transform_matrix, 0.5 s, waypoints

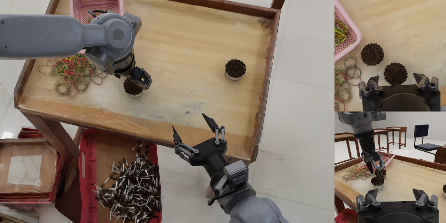R 458 106 321, 49 80 -34, 85 -53 -1, 80. L 497 307 247, 18 3 -98, 14 -99 0, 80. Camera 144 -44 1193, 33 22 -92, 56 -83 0
right matrix: 0.185 0.850 0.493 0.458 0.286 -0.527 0.800 0.106 0.940 -0.007 -0.341 0.321; gripper: 0.080
left matrix: 0.974 0.139 0.176 0.497 0.137 -0.990 0.026 0.307 0.178 -0.001 -0.984 0.247; gripper: 0.080

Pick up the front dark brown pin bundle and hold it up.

right matrix: 0.186 0.850 0.492 0.458 0.287 -0.526 0.801 0.106 0.940 -0.008 -0.341 0.321
left matrix: 0.974 0.146 0.173 0.500 0.142 -0.989 0.030 0.309 0.175 -0.005 -0.984 0.223; gripper: 0.068
